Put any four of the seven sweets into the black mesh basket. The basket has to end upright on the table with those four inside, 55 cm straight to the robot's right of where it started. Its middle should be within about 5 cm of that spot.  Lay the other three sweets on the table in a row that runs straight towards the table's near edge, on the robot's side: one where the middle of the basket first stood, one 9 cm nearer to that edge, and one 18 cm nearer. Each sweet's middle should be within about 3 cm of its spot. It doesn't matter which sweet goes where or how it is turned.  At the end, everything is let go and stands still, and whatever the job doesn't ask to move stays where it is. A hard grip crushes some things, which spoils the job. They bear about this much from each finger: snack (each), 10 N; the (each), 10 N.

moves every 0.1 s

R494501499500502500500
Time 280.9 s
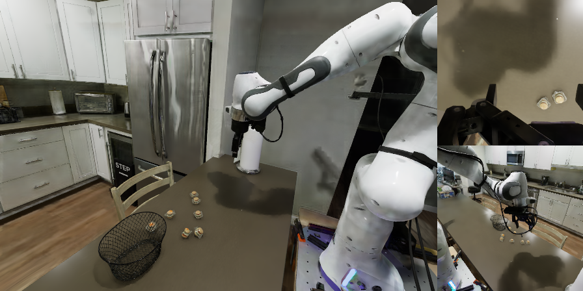C519 R524573442502598522474521406089e610468357

R487503498499504500500
R472514496498513500475
R457524495496521501475
R443542494494532502476
R436557495492541502486
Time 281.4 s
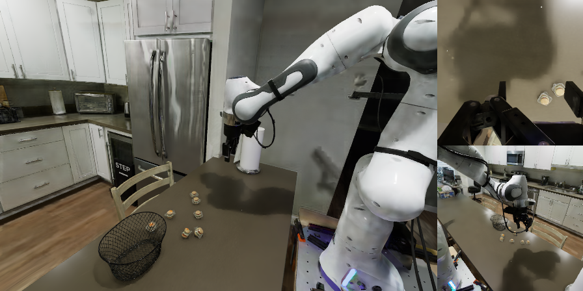C519 R517578439504598518459518411068e604468360

R434570498491548503495
R433576500491552505500
R434578503492552506500
R436578503494551507500
R440570503496543506500
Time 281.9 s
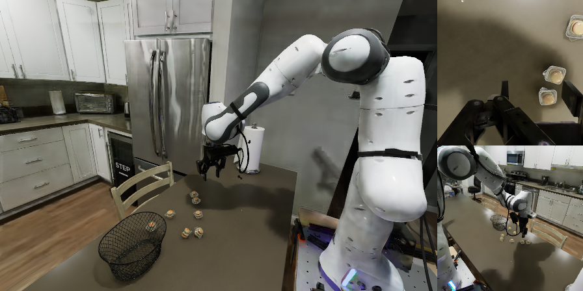C519 R496607434504600503411505455063e577478375

R444563502497536506500
R455546502498524504500
R464531503499514503500
R475515505500507502500
R482504505501504502500
